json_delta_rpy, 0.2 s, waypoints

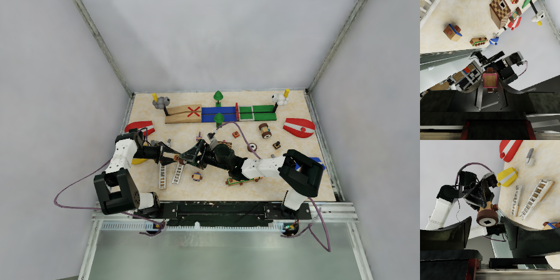R 190 150 197, 39 90 -17, 7 -21 -97, 79. L 200 190 189, 14 -87 -48, 76 -22 61, 31. Camera -156 12 972, 49 4 -87, 1 -100 -4

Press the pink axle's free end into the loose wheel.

{"right": {"position": {"x": 1.2, "y": 2.1, "z": 0.7}, "rotation": {"roll": 0.2, "pitch": -0.1, "yaw": 0.5}, "grip": 0.87}, "left": {"position": {"x": 0.5, "y": 0.3, "z": 1.8}, "grip": 0.00}}
